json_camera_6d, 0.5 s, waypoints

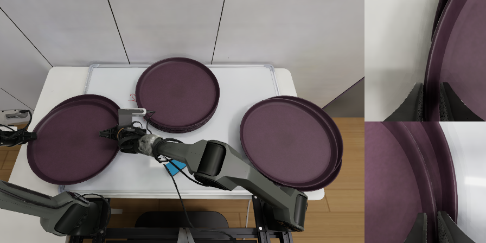R -241 32 776, -40 -11 91, 91 -2 40, 8. L -580 57 749, 12 6 99, 99 -10 -12, 11. Camera 761, 0 -42 -91
{"right": {"position": [-0.241, 0.032, 0.776], "rotation": [0.027, -0.994, -0.105, 0.914, -0.018, 0.405], "gripper": 0.008}, "left": {"position": [-0.580, 0.057, 0.749], "rotation": [-0.089, -0.994, 0.071, 0.988, -0.096, -0.117], "gripper": 0.011}}

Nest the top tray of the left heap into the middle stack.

{"right": {"position": [-0.239, 0.014, 0.738], "rotation": [0.025, -0.993, -0.116, 0.918, -0.024, 0.396], "gripper": 0.000}, "left": {"position": [-0.580, 0.042, 0.715], "rotation": [-0.083, -0.995, 0.057, 0.988, -0.089, -0.123], "gripper": 0.000}}
